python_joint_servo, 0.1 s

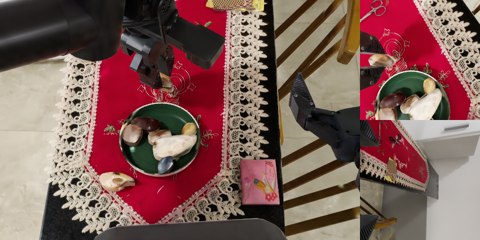R joints 3 -7 -10 -158 -17 74 4, 479 -217 204, 95 15 -25, 15 -99 -2, 103. L joints -105 19 -115 -78 22 20 -62, 562 44 63, 11 -7 -99, -83 54 -14, 20. Camera 0 -5 879, 50 1 -87, 0 -100 -1
right.servo_j([0.059, -0.121, -0.173, -2.766, -0.304, 1.283, 0.065])
right.gripper.move(0.103)
left.servo_j([-1.840, 0.331, -2.007, -1.363, 0.381, 0.353, -1.084])
left.gripper.move(0.020)

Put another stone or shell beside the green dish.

left.servo_j([-1.793, 0.329, -2.018, -1.329, 0.366, 0.331, -1.042])
left.gripper.move(0.000)
